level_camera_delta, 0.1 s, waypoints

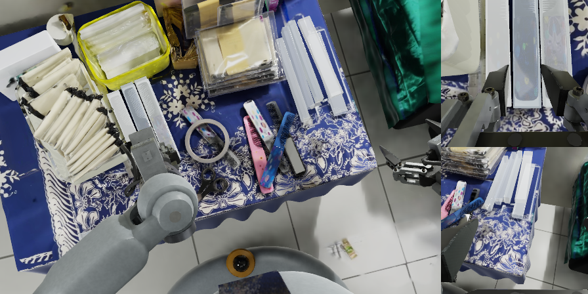R 328 963 217, -40 61 68, 87 2 49, 98. L -143 1115 220, -20 85 49, 92 0 39, 35. Camera 1153, 0 98 20, 100 0 0

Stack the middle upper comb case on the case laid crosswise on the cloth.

L500503500500500500493
